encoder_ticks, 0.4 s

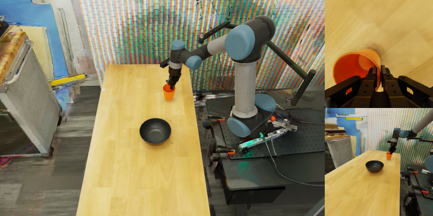R joints -233 -73 118 -133 -83 -11, 429 -295 81, 8 9 -99, -67 -74 -12, 7. Camera 542 789 1140, -3 -65 -76, -100 4 0
-599,1213,3389,536,1100,1927,7

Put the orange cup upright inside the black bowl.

-518,1102,3368,655,1101,2008,0
